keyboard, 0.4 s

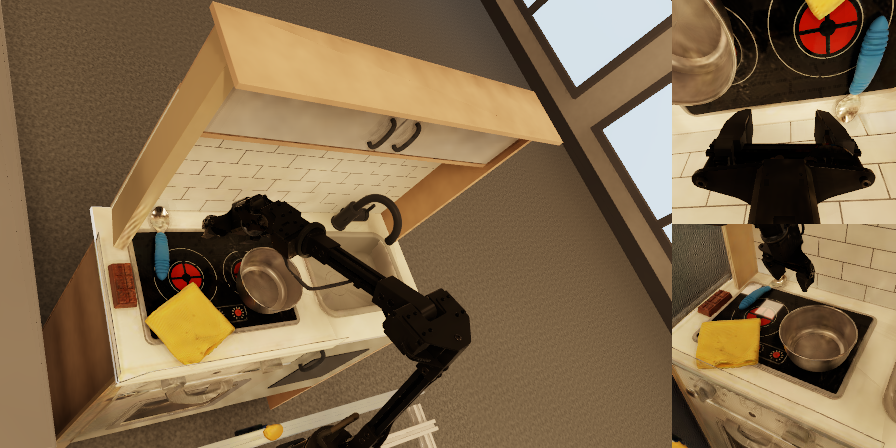R 266 710 525, -5 93 37, -98 2 -19, 56. Camera 790, 45 67 59, 83 -56 0

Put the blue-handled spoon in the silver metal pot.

> a33 f6 s15 i5 j2 x12
